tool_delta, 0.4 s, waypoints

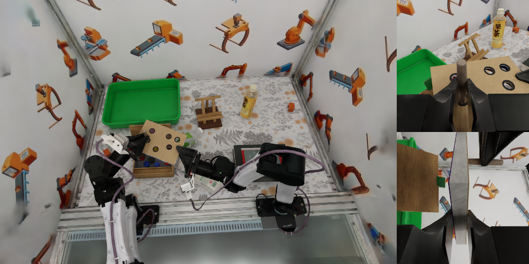R -95 749 378, -94 -15 29, 9 -98 -18, 17. L -214 680 404, 61 -13 78, 79 9 -60, 11. Camera 950, -2 85 52, 100 2 0

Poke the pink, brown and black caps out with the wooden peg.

R513483500506507500483 L508498500501502504493
